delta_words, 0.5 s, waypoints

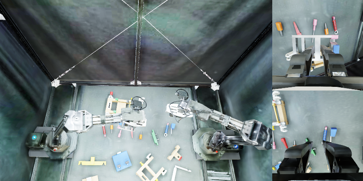R 248 1052 349, -18 98 11, 97 19 -16, 20. L -22 1070 296, -35 93 9, -93 -35 11, 13. Camera 1236, 3 90 44, 100 -3 0

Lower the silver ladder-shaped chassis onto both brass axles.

R right 0 tipaway 0 open 1 L right 29 down 47 away 134 tipnear 19 ccw 5 tipright 16 close 13
